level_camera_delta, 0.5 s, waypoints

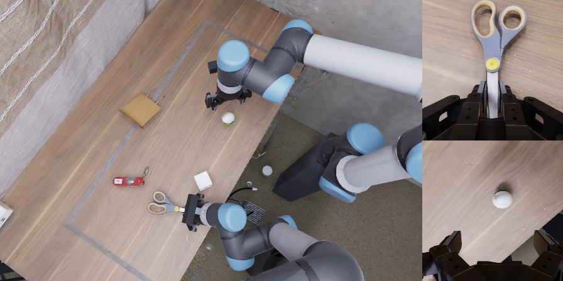R 54 899 408, 1 100 0, 97 -1 26, 85. L -88 1099 77, -53 84 12, 21 0 98, 14. Camera 1132, 0 95 30, 100 0 0

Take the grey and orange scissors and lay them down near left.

R500500500500500500500 L500508499500500500490
